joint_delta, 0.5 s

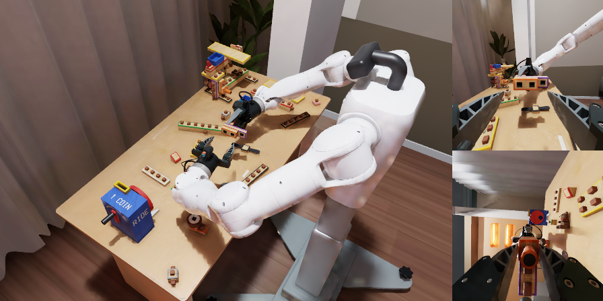R joints -34 -50 -2 -62 126 41 50, 473 -19 163, 15 99 0, 6 -1 -100, 31. L joints 35 -42 3 -67 -77 -38 -57, 444 71 159, 14 -99 0, -99 -14 -5, 78. Camera -79 816 1036, 39 -58 -71, -83 -56 0

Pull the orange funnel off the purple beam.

R500500500500500500500469 L490463502489523516549501
